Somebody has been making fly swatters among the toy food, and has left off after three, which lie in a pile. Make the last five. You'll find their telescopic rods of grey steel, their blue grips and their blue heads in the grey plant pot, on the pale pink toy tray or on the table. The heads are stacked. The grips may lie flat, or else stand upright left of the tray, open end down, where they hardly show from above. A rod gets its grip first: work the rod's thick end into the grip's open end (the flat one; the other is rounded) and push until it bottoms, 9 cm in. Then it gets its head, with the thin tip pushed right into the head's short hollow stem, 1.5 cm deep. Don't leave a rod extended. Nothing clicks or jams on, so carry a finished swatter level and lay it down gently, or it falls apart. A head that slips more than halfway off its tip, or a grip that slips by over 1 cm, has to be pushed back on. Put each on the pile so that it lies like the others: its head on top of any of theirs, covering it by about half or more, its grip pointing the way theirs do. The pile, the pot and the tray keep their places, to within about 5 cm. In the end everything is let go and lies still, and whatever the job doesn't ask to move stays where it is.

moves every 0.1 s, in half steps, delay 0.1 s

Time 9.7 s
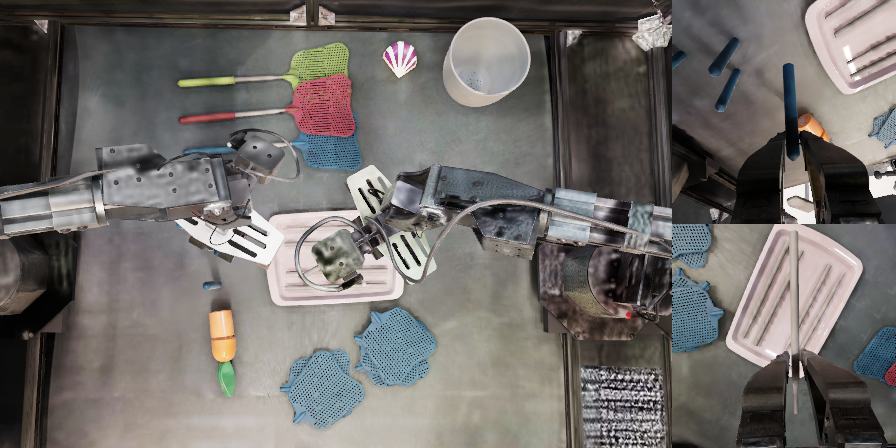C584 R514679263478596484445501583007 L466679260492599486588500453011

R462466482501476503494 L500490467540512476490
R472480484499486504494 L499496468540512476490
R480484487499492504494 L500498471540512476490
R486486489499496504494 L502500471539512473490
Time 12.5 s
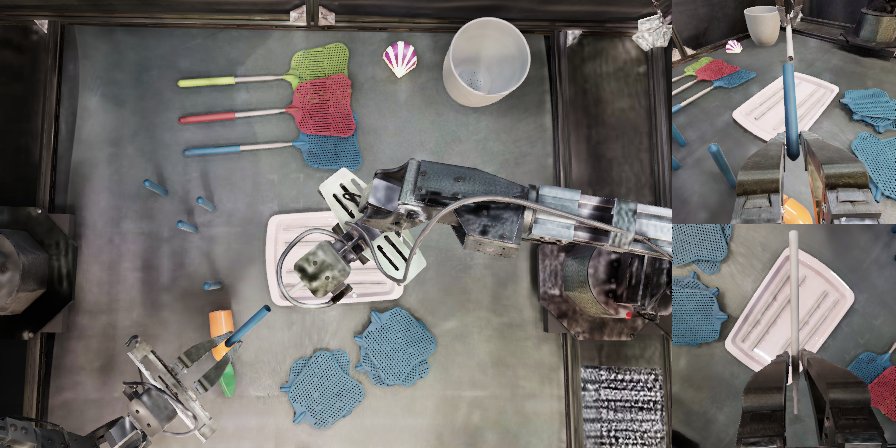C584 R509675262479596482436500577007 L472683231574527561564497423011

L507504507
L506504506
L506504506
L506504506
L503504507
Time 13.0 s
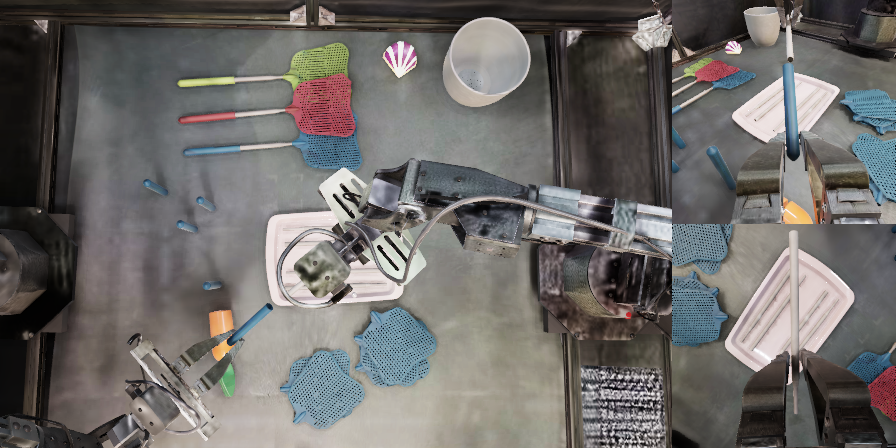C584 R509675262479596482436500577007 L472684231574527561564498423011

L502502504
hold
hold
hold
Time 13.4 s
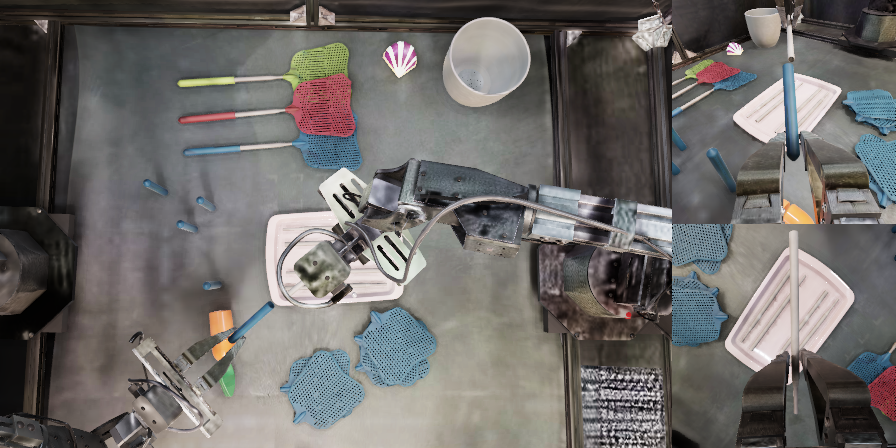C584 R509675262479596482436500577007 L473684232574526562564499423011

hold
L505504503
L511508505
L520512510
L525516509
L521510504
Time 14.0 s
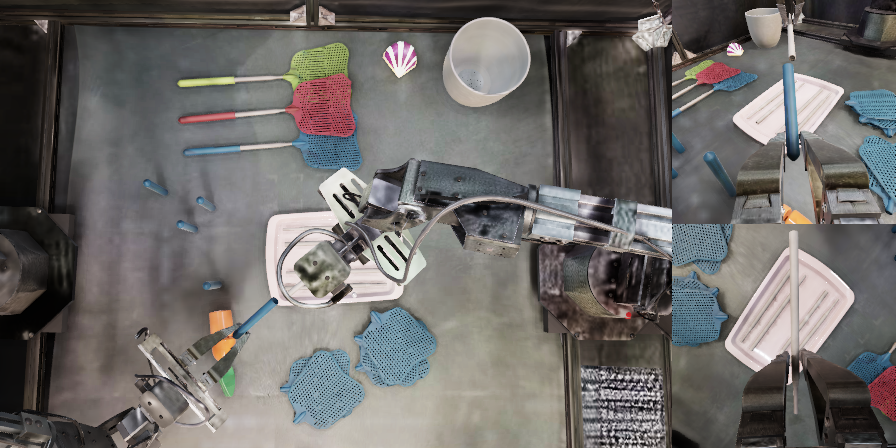C584 R509675262479596482436500577007 L475686234574526562564500423011

L518504502
L518500502
L513500502
L509498501
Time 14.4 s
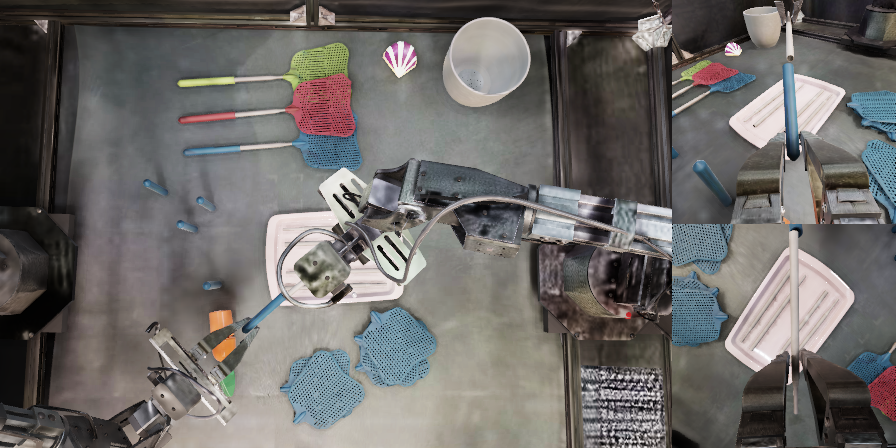C584 R509675262479596482436500577007 L477687236574526562564500424011

L507496497
L506498494
L503498495
L503496495
L503496495
L502494497
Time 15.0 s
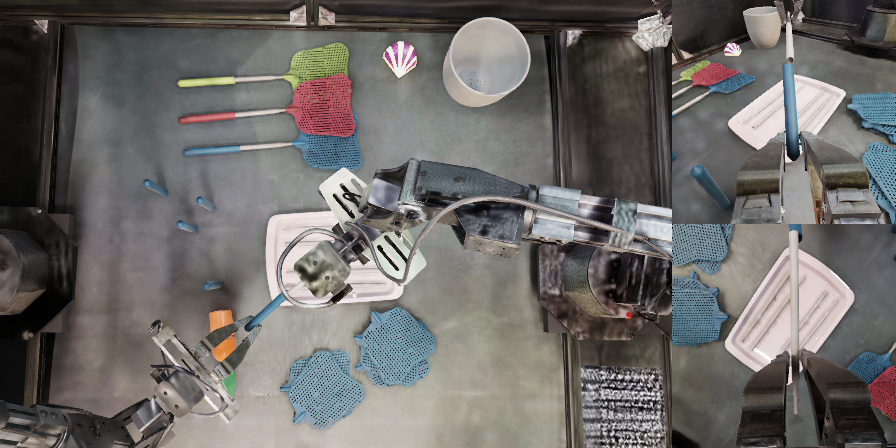C584 R509675262479596482436500577007 L478687235574526562564499423011

L502490497
L501488498
L500488500
L501484498
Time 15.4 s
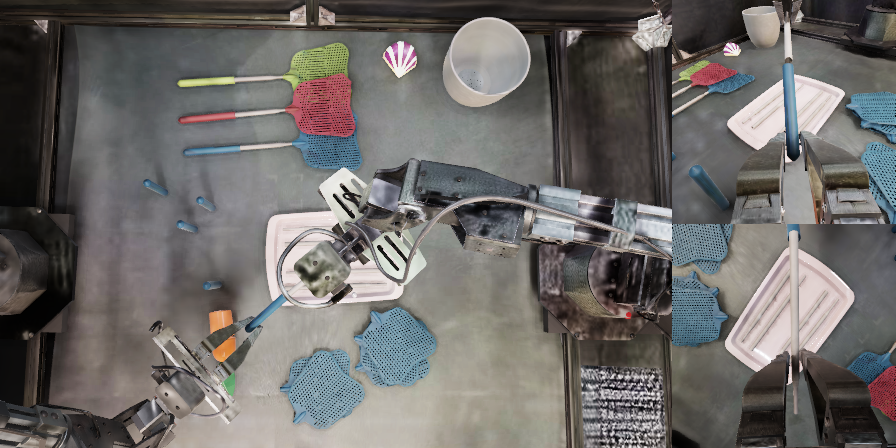C584 R509675262479596482436500577007 L478687235574526562564500423011

L501484498
L501482498
L503482499
L503482499
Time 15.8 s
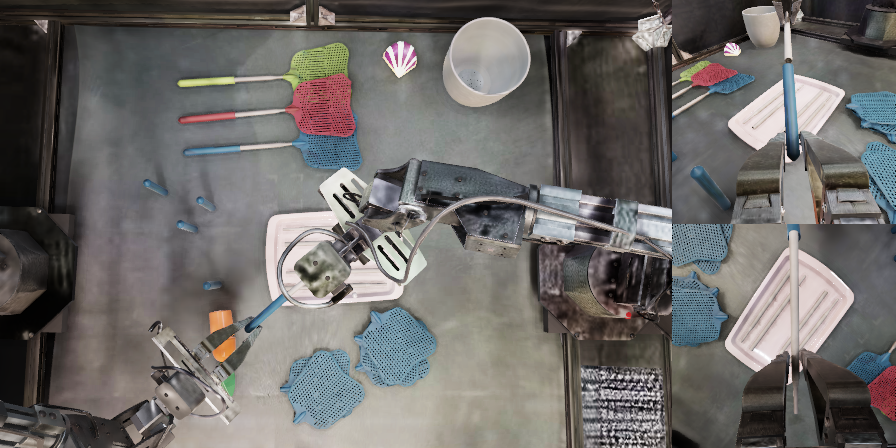C584 R509675262478596482436500577007 L478686235574527562564500423011

L503482502
L506480502
L506482502
L505484503
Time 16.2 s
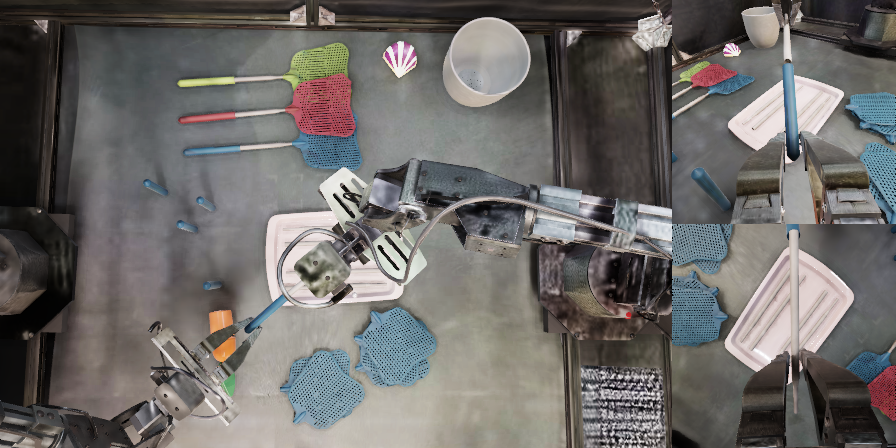C584 R509675262479596482436500577007 L478685235574527562564500423011

L505486503
L505486503
L505488503
L504490505
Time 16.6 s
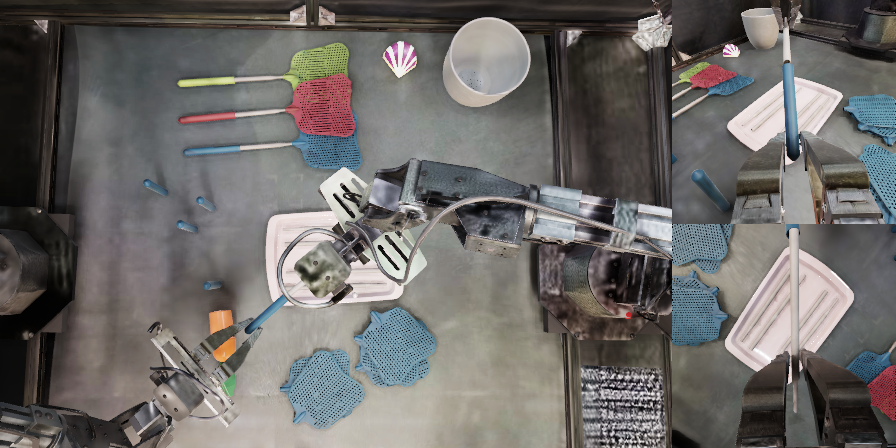C584 R509675262479596482436500577007 L478684235574527561564499423011

L504494505
L502498504
L502498504
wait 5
L499502502
L498502499
L497504498
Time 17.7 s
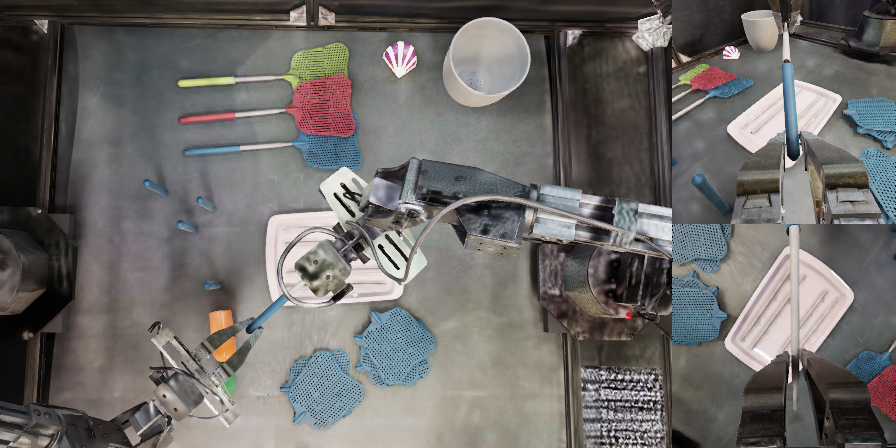C584 R509675262479596482436500577007 L479683235574526561564499423011

L493504496
L493506493
L491508492
L484512487
L479514484
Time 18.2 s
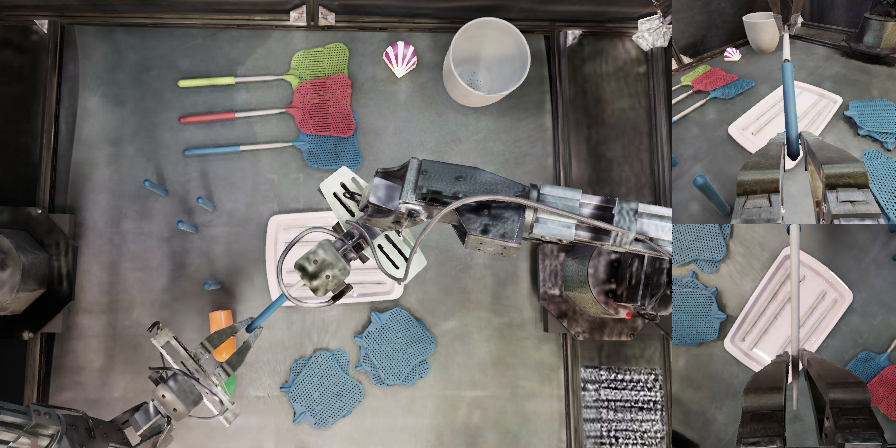C584 R509675262478596482437500577007 L478683235574525562564499423011

L470518473
L464522467
R503502502 L467524469
R503502509 L470526469501504506490
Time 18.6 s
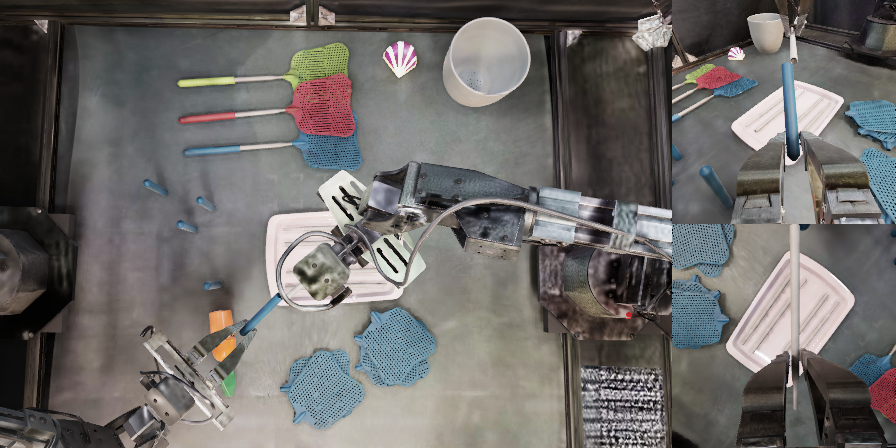C584 R509675260478596481436500577007 L476683234573525563566497425011

R503502509 L471524472501504506490
R502502511 L474522474499504504490
R502500508 L479522477501504503490
R502500508 L484522480501506503490
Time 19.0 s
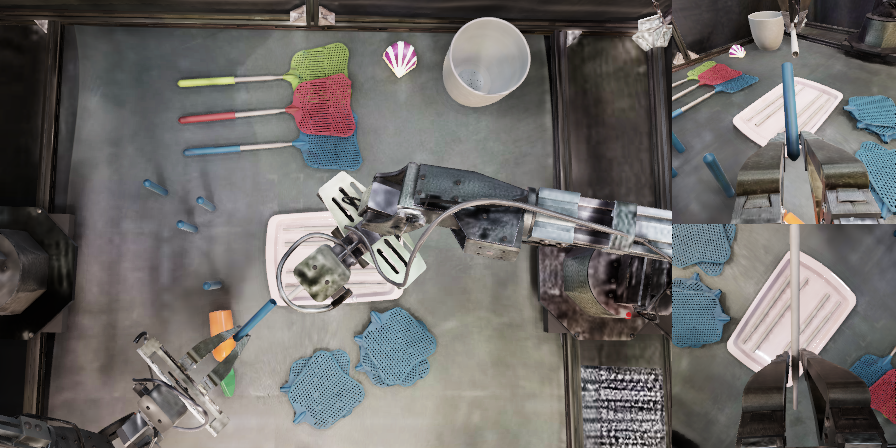C584 R509675261479596482436500577007 L474683232573525563566497425011

R502500508 L486518484501504506490
R499500504 L488518485501506506490
L493516488501506506490
L497514491501506506490
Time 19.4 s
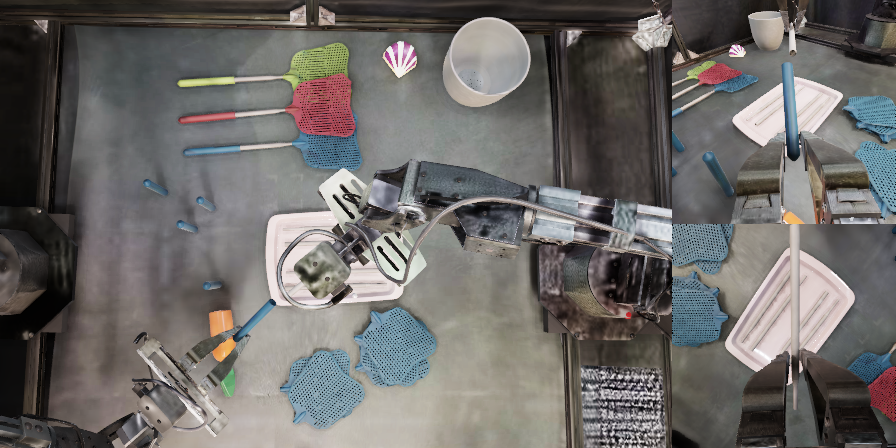C584 R509675261479596482436500577007 L474684232574525563565497424011

L496514495501504506490
L496512495
L495512492
L493510488
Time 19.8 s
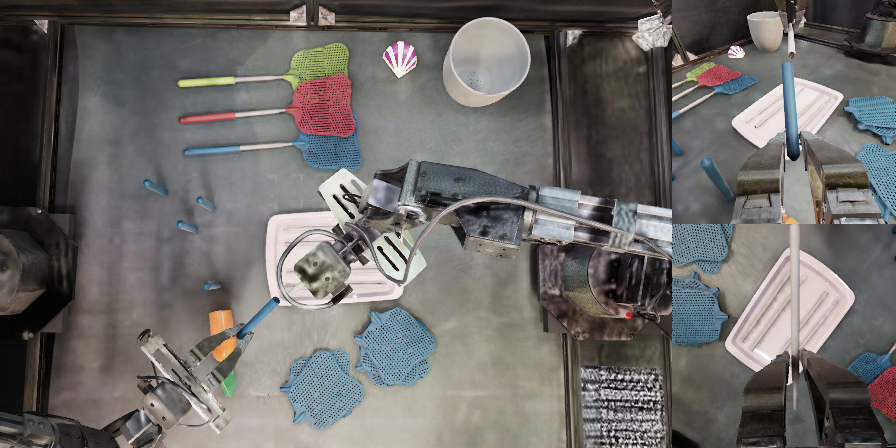C584 R509675261479596482436500577007 L475684234573525563566498424011

L492510487
L490512486
L491512485
L490510486
L490510486
L490510486
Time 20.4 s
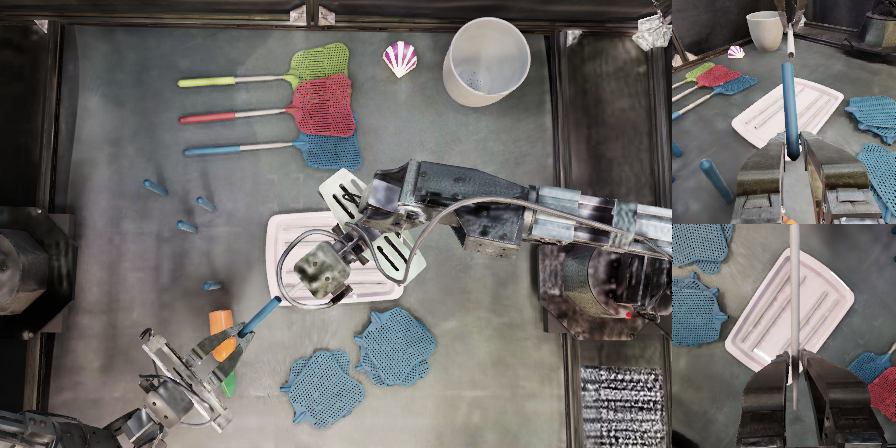C584 R509675261478596482436500577007 L476684234573525563565499424011

L490508489
L494506494
L496506499
L497504501
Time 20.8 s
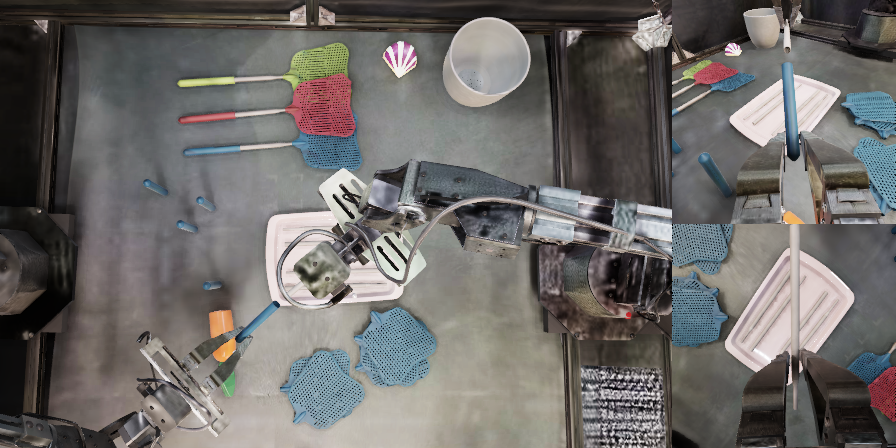C584 R509675262478596482436500577007 L475685232574526562564499423011

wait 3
L503502502
L507500504
L513498509
L519496515
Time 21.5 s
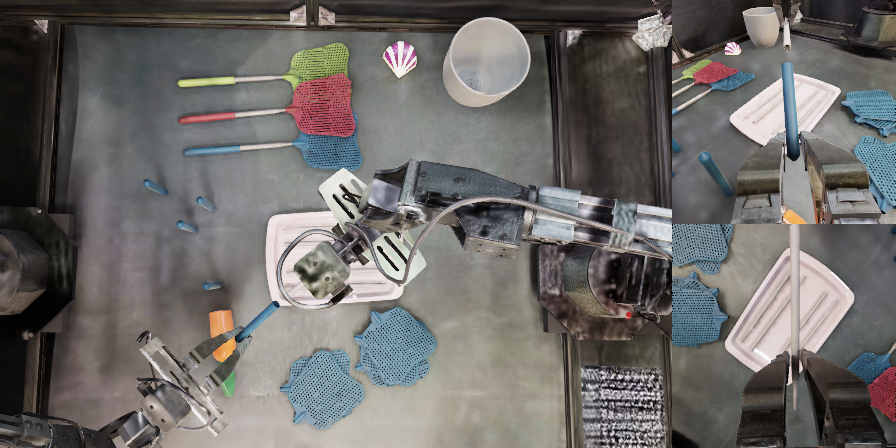C584 R509675262478596482436500577007 L475685232575527561564499423011

L521494519
L520494518
L515494510
L510494507
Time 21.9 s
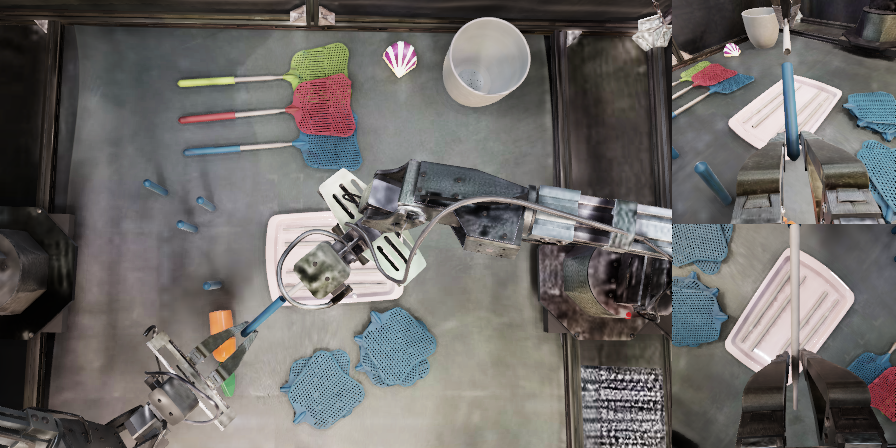C584 R509675262478596482436500577007 L477685234574527561564500423011

L508494503
L508494503
L508494503
L508492503
L508490503
L505490503
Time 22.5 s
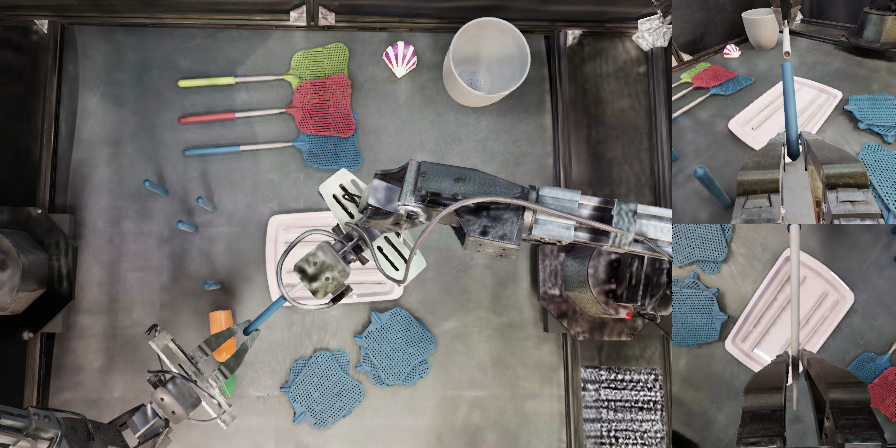C584 R509675262478596482436500577007 L478684235574526562564500423011

L503490499
L503488499
L502486501
L502486501
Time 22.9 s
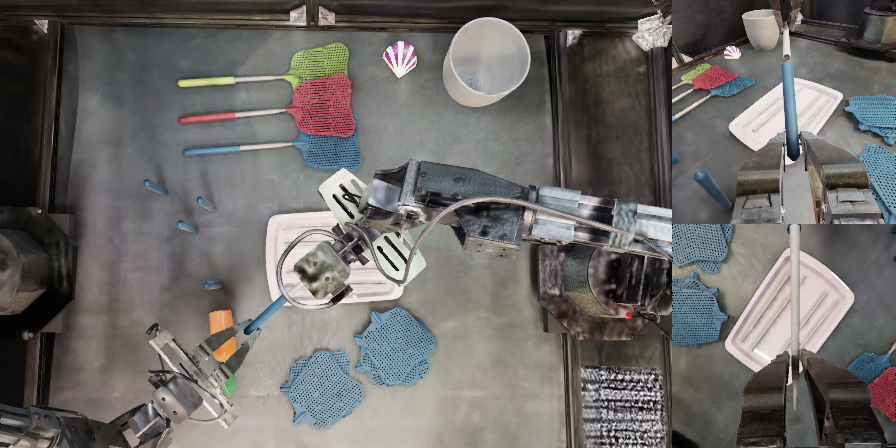C584 R509675262478596482436500577007 L478684235574526562564500423011

L502486501
L502486501
L503488502
L503490502
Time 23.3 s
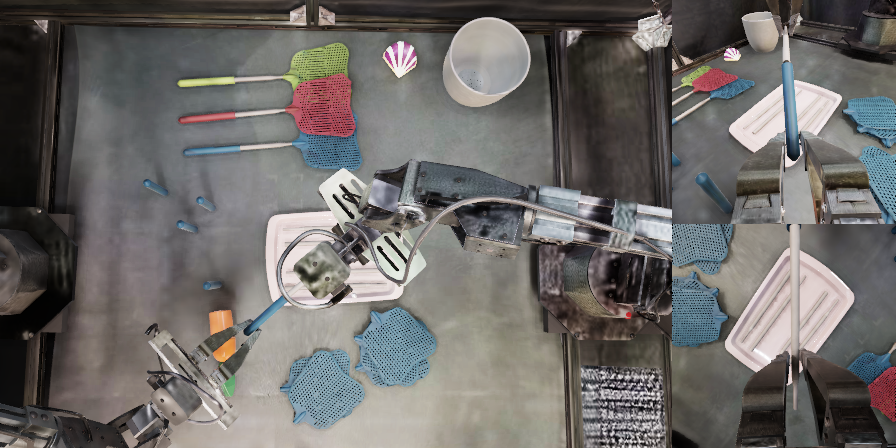C584 R509675262479596482436500577007 L478682235574526562564500423011

L503492502
L505490503
L505492503
L503492502
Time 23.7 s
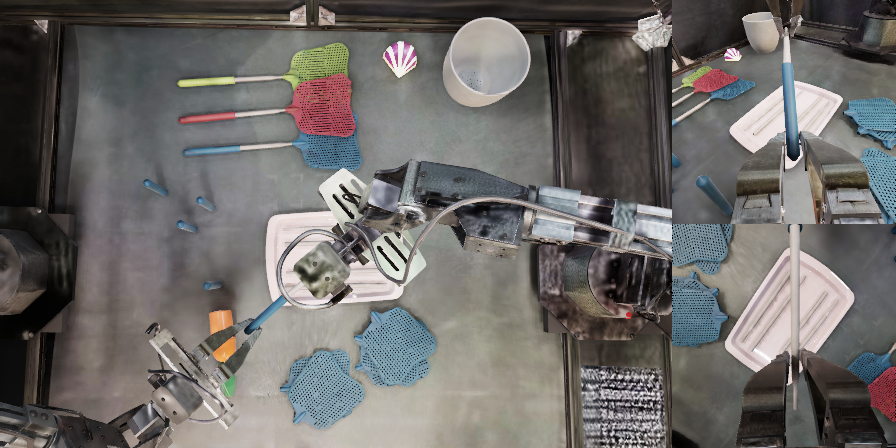C584 R509675262479596482436500577007 L478682235574526562564500423011

L504492501
L503492502
L503492502
L503492502
L502492501
L503492502
L502494501
hold
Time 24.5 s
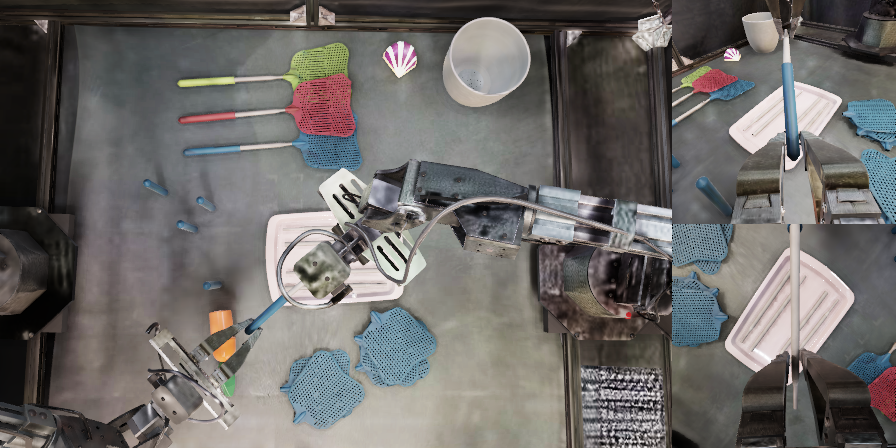C584 R509675262479596482436500577007 L479682235574527562564500423011

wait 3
L500496500498500503490
L499496502496502507490
L496492499490502512490
L494490498486504517490
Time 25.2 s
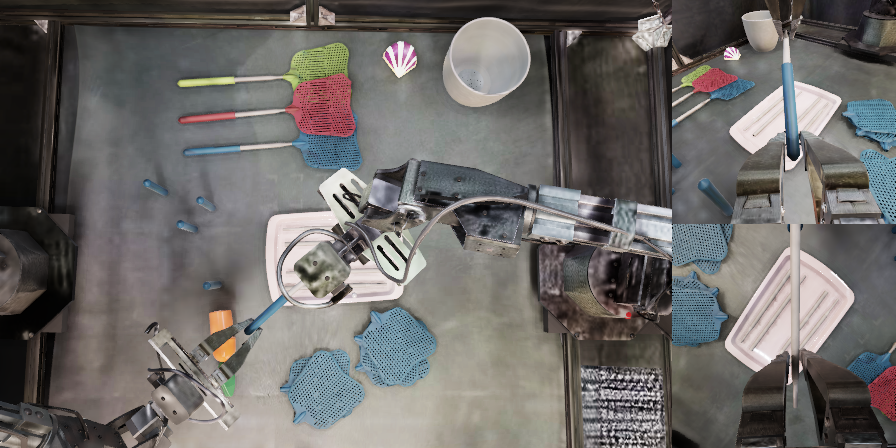C584 R509675262479596482436500577007 L478680235574531560564500423011

L494490498482504520490
L495490497481502521490
L497490498481500521490
L498490496480500520490
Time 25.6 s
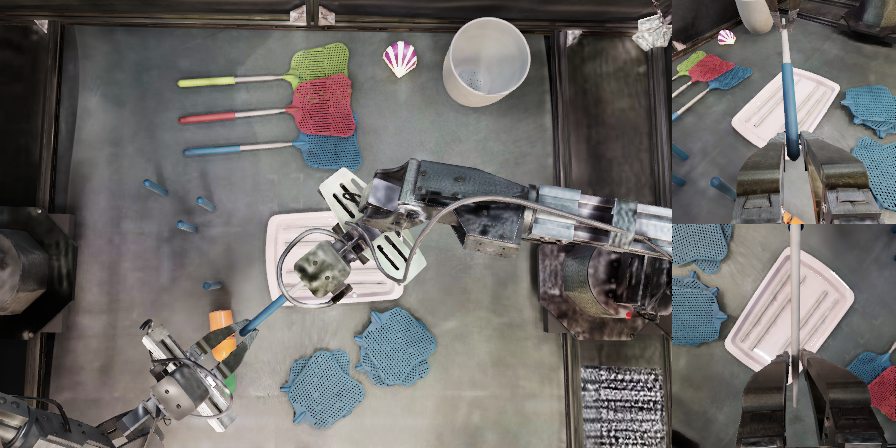C584 R509675262479596482436500577007 L477677235570545556562501421011

L499490497481500519490
L501492498481498519490
L503492499484498518490
L503494499484498518490
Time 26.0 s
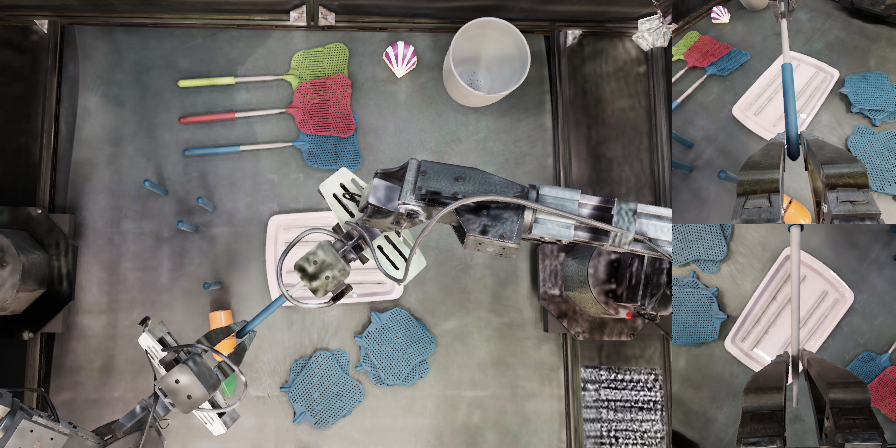C584 R509675262479596482436500577007 L477675235564558551562500421011

L503494499482500517490
L504494501483498515490
R494500494498500499494 L504498501485498512490
R488500490 L504500501489498510490
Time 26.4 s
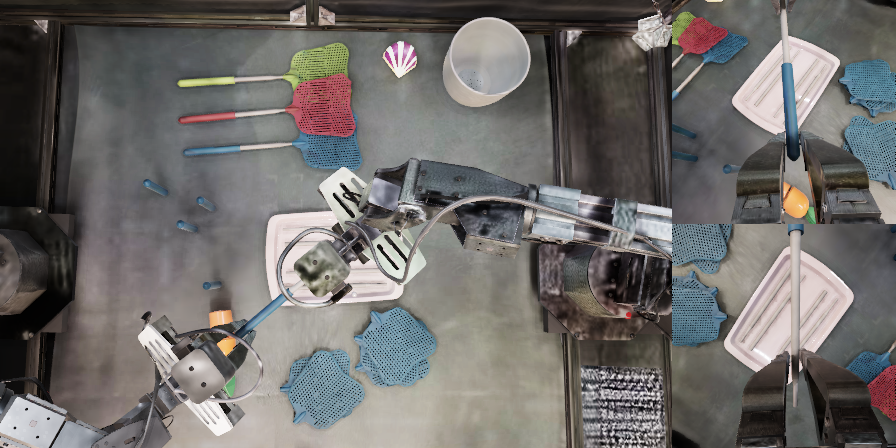C584 R509675262479596482437500577007 L477673235558568545562500422011

R479498481490498493494 L504502501494500506490
R473494475484498487494 L506500499
R470492469476498482494 L507500497
R469488470470500480494 L507498500
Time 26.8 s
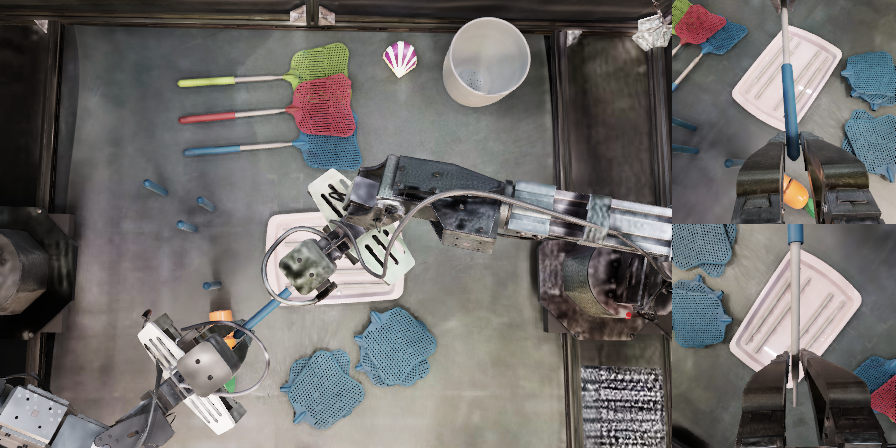C584 R506676259487596475437512577007 L477673235556571544562500422011

R472490473469500478494 L507500500
R477490480469500478494 L504504498
R481492485470500476494 L503504495
R480492487470500476494 L502504497
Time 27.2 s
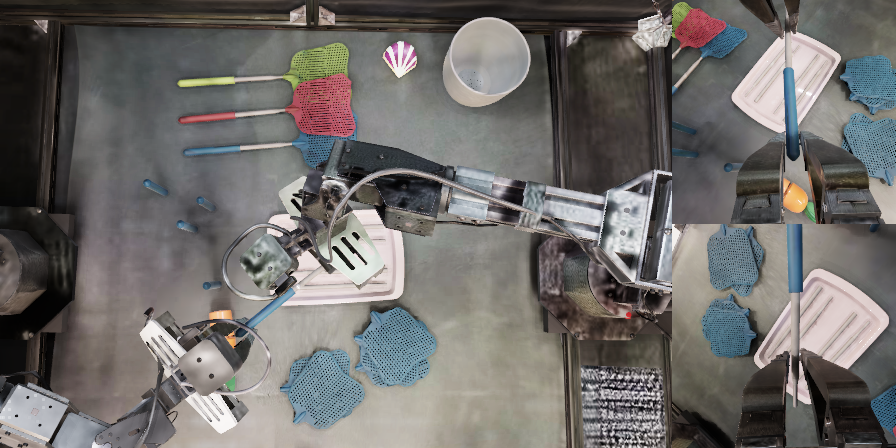C584 R501676254500590457440535572007 L478672236556570544562499422011

R480492487470500476494 L501504498
R479492489470500476494 L501504498
R480490490471502479494 L502504497
R480490490473502480494
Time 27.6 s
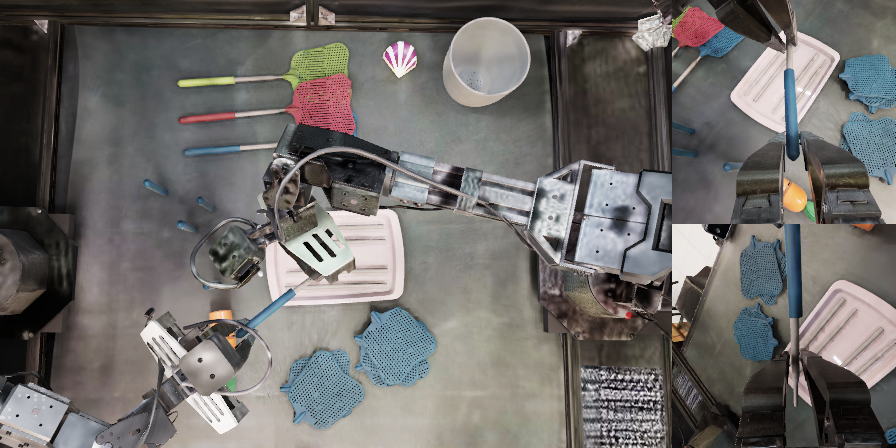C584 R498676251514580442447556564007 L478673235556570543562499421012

R480488490481502485494
R479490491488502492494
R483490496
R488490497
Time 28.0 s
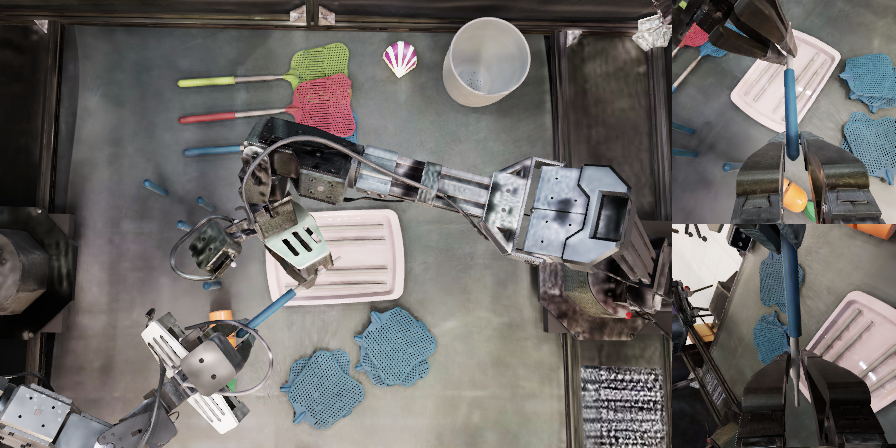C584 R494676248519573434452565558007 L478673235556570544562500422012

R494490501
R494490501
R494490501 L500498500498500499514
R496492499 L500498500498500499509
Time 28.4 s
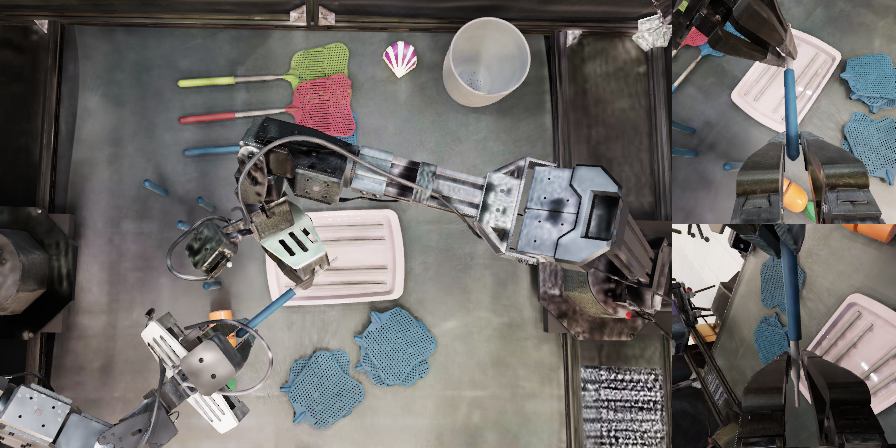C584 R494676248520573434452566558007 L478673236556570544562499422013

R496492502 L500498500500500500506
R499488502 L497502498
R499488502 L495502497
R501488503 L496502495
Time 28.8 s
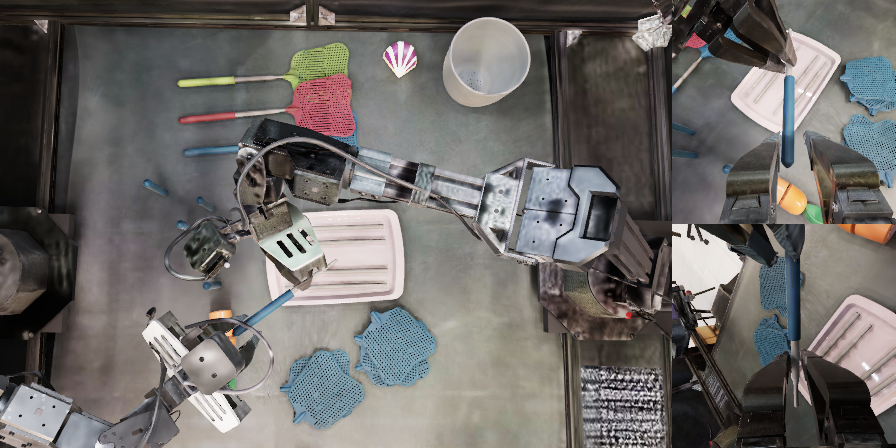C584 R494676248519573434453566559007 L478672236556570544563499422021

R501490503 L503502502498500503500
R501492503 L512502508497500505500
R501492503 L526502522493500507500
R499492502 L539504532491500511500
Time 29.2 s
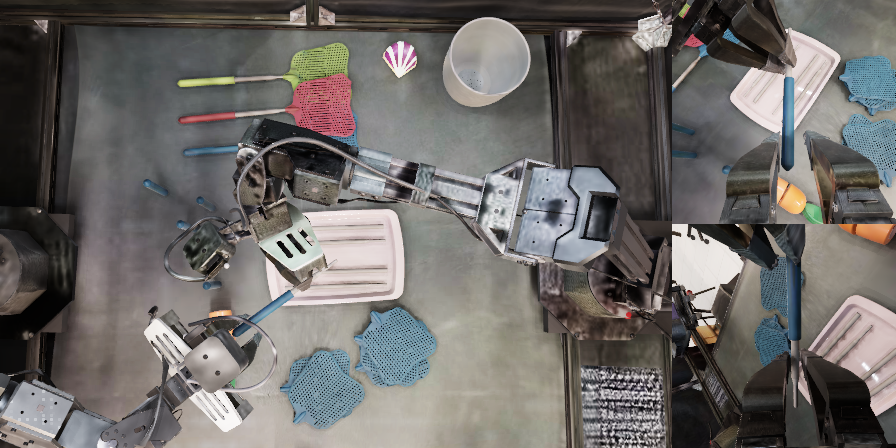C584 R494676248519573434453566559007 L480672237555572542562499422020

R501494503 L544506538490498512500
R501494503 L542506539491498513500
R501496503 L534508529493498510500
L526506522493498507500
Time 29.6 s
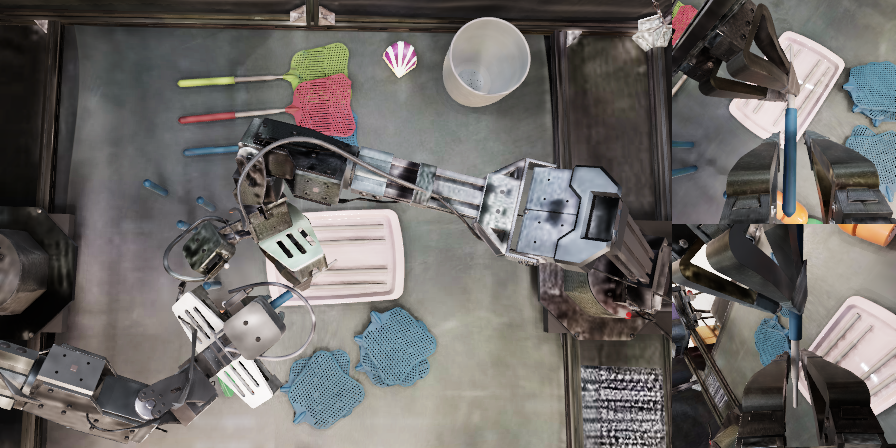C584 R493675248518573434452565559007 L487672244549578539563499422020

L515506510495500504500
L507504504
L501504503
hold
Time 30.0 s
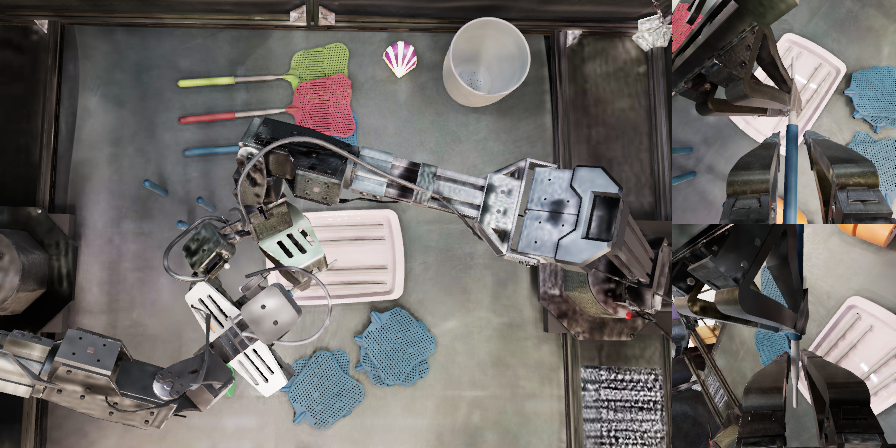C584 R493675248518573434452565559007 L489672245549579537563498422020

L500504500501500503480
L499504502501500503480
L502504501499500502489
L500504500500500500490
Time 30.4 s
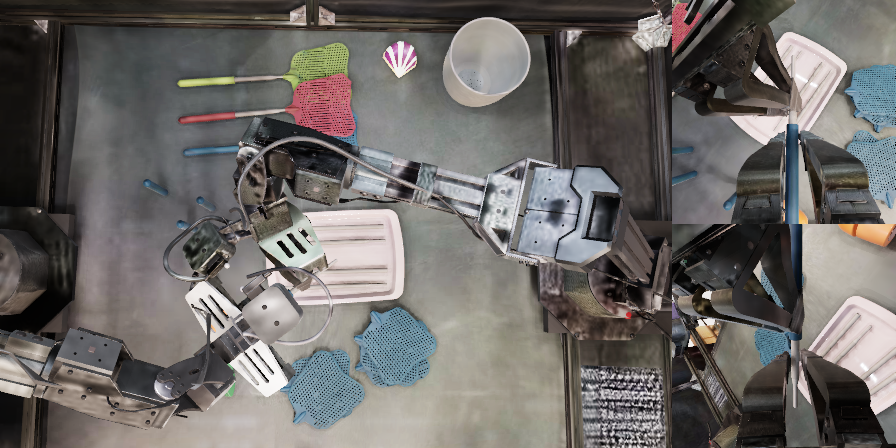C584 R494675248518573434452565559007 L489673245548579537563499422011

L500502500500500500490
hold
hold
R500500500500500500520
R500500500500500500520
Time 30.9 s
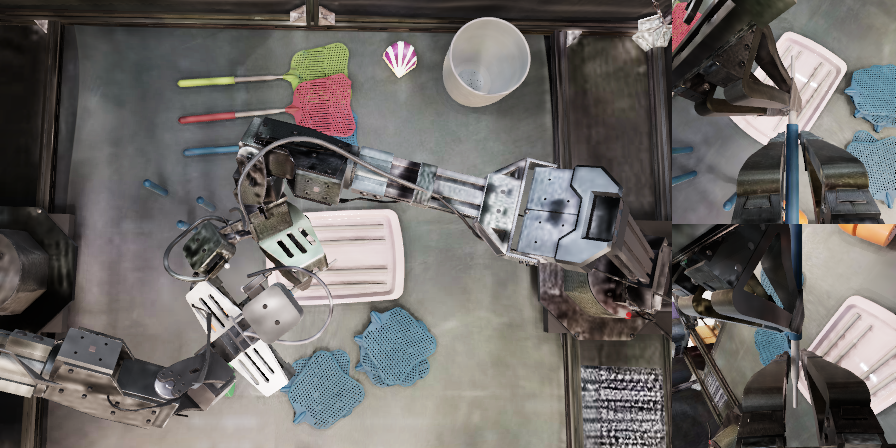C584 R494675248518573434452565559011 L489673245548579537563499422011

R501500498500500500515
R501500498
hold
hold
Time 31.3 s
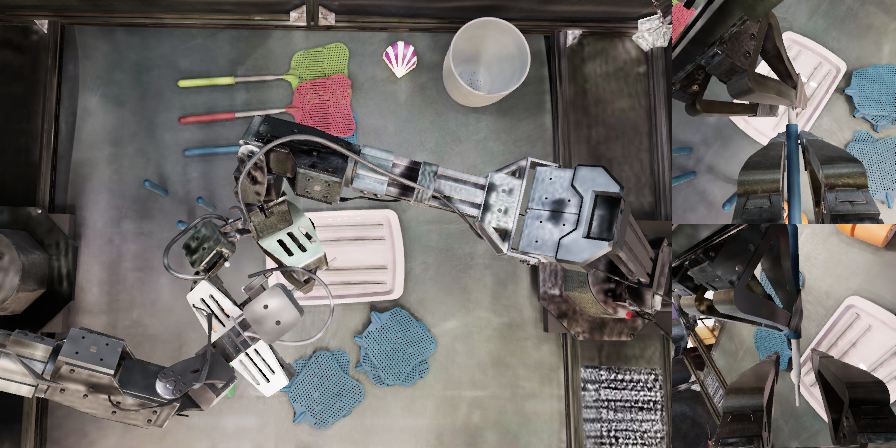C584 R493675248518573434452565559025 L489673245548579537562499422011

hold
R499490504
R497478512
R502464523502500501500 L487498491500494500490
R506458530503502502500 L471500481501488498490
R529468519507502507500 L451496466504480498490
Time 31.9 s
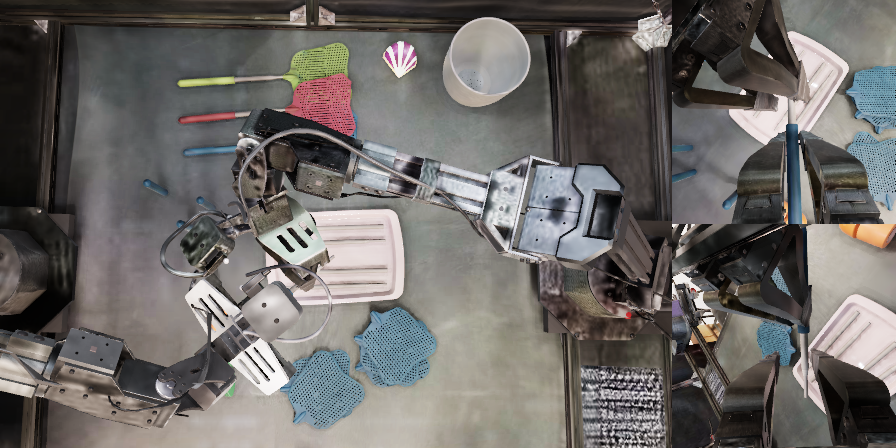C584 R494670251518573435451565559025 L487673245546579540567499426011

R546476503510504514500 L433494452504476498490
R544488491508502513500 L440490456504480498490
R545506472510502511500 L443490463504480498490
R546522451511502512500 L438490467504478498490
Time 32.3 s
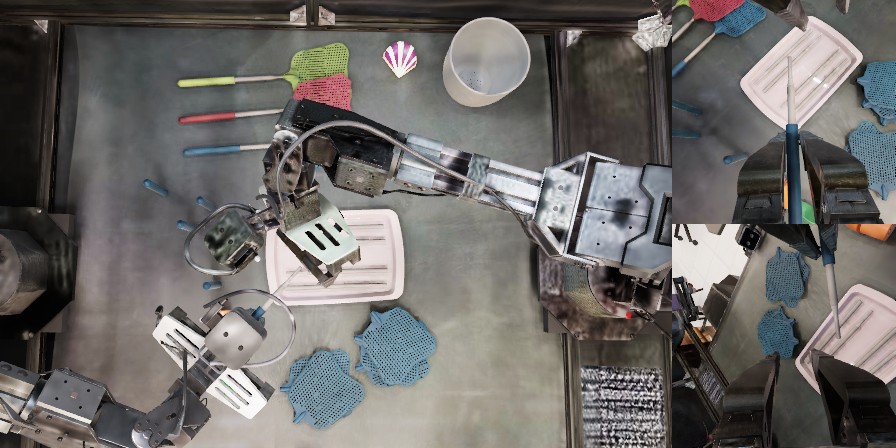C584 R502666250510578438447557563025 L478673238541578547577499436010

R544524443512500515500 L438490467503478499490
R534530429512498515500 L448490471503484499490
R526540426512498515500 L460492477503488499490
R523544424512500515500 L467492481501490498490
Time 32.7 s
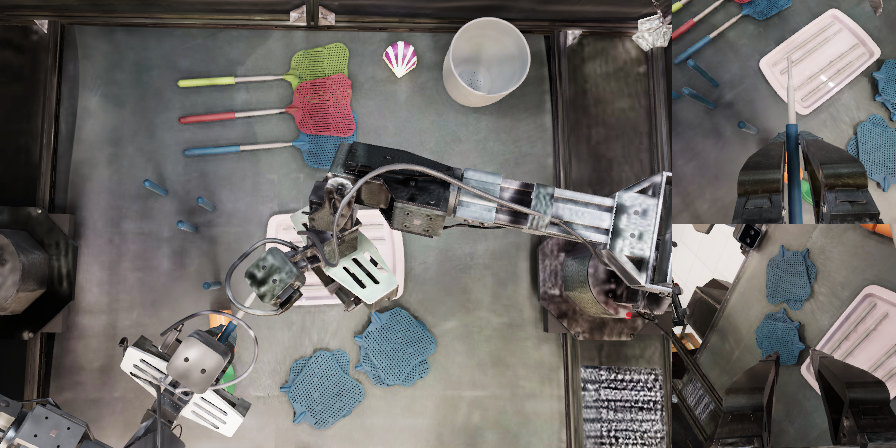C584 R508669240501583444442546567025 L469672234535577554585499447010

R517546423511498517500 L478494486
R511550421511498517500 L488496490
R508550422512498515500 L494496494
R502554423512498515500 L494494494
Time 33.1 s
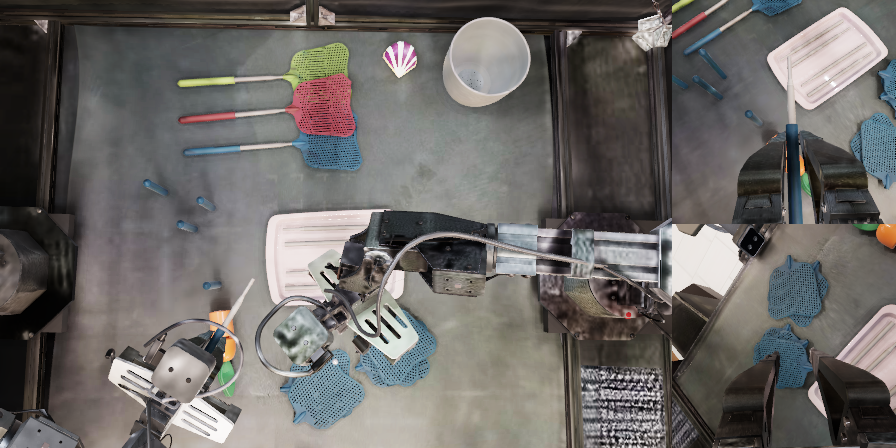C584 R510675227491585449436534569025 L467672232534576555586499449010

R497556424512498515500 L494496494
R494558425511500517500 L494496494
R489560429511500517500 L496498495
R483562431511498517500 L498498496
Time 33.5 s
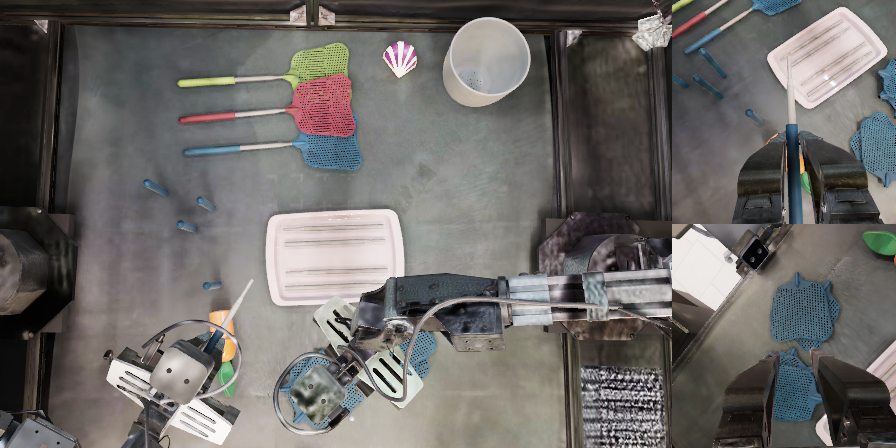C584 R509682214480586454432522570025 L466672232534577555586499449010

R479564436512498515500
R473572447511500512500
R472572458511498509500
R475566469510498507500
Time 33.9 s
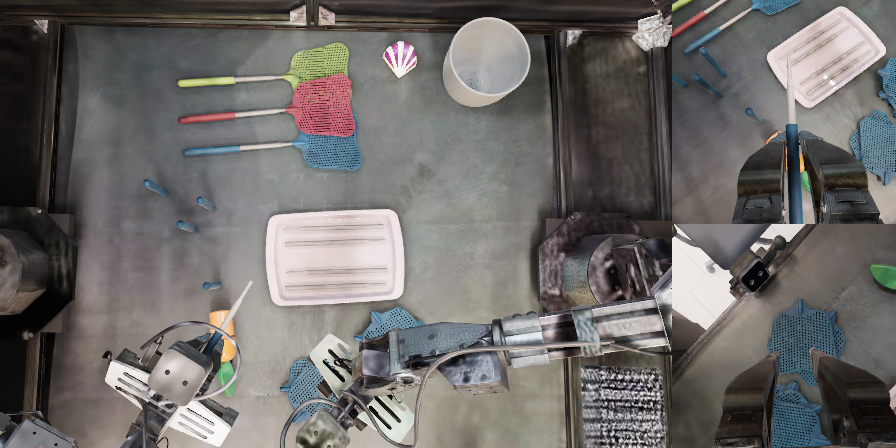C584 R504689204470586458430510570025 L466671232534577555586499449010

R479558477507500504500
R481550478507498504500
R489538483
R488534485504498501500
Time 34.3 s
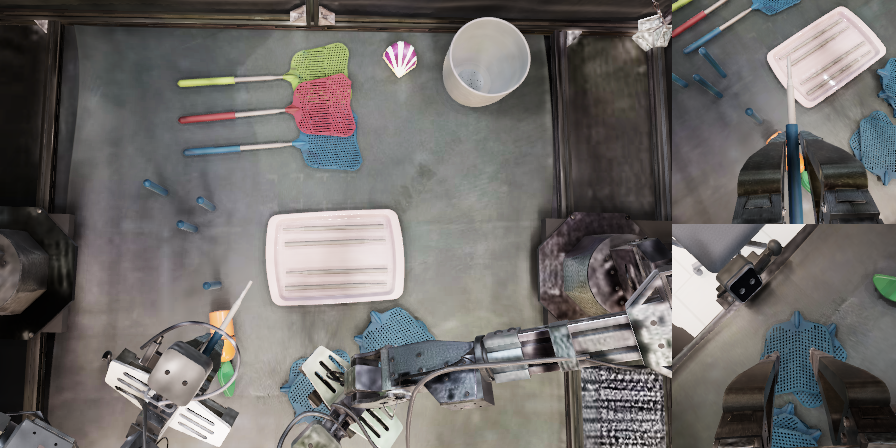C584 R501694202466585460429505571025 L466671232534577555586499449010

R486532489504498501500
R483532489503498502500
R484530487503498502500
R484528487503498502500
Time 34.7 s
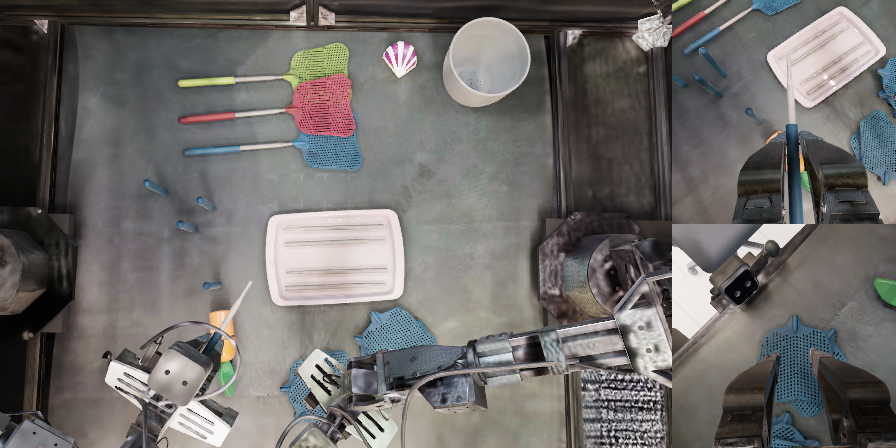C584 R499696201465585461429503570025 L466671232534577555586499449010

R484528487503498502500
R489526488
R495524490
R497520491
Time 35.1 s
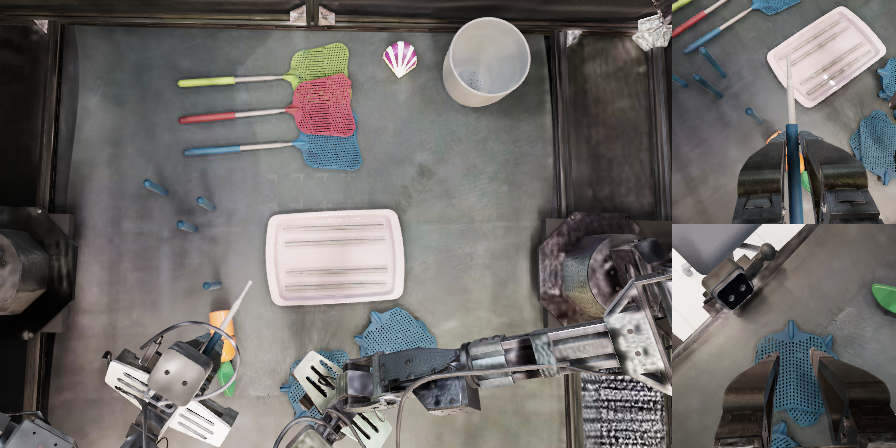C584 R497698201463585462429501570025 L466672232534577555586499449010

R497518491
R497518491
R498520492
R499514494
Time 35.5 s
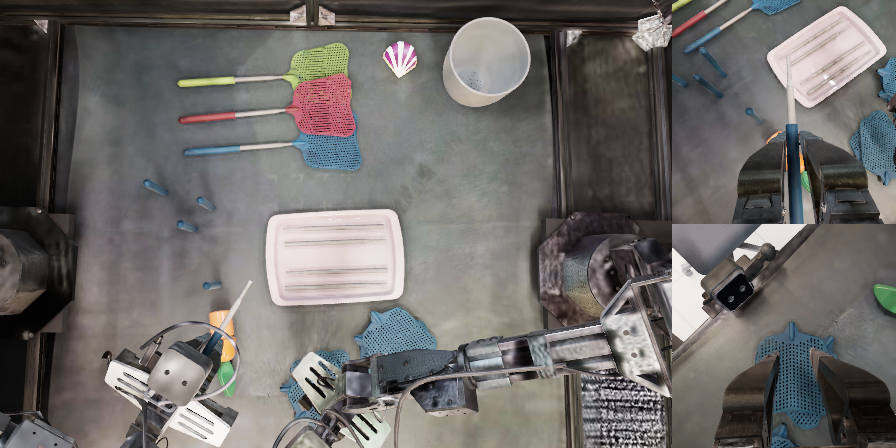C584 R497699200464585462428501570025 L466672232534577555586499449010

R499508497
hold
hold
hold
